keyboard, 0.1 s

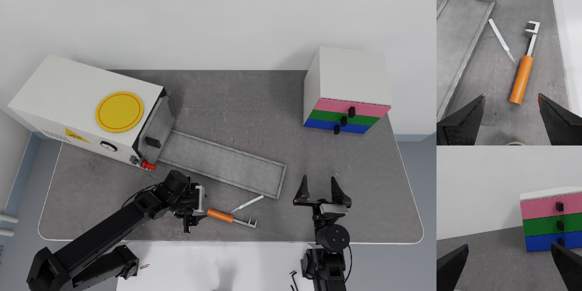R 311 782 248, 3 -7 100, 99 16 -2, 88. L -48 868 185, 64 77 8, -1 10 -99, 56. Camera 982, 0 91 42, 100 0 0

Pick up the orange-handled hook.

L> d7 f5 s2 k1 e3 j2 x2
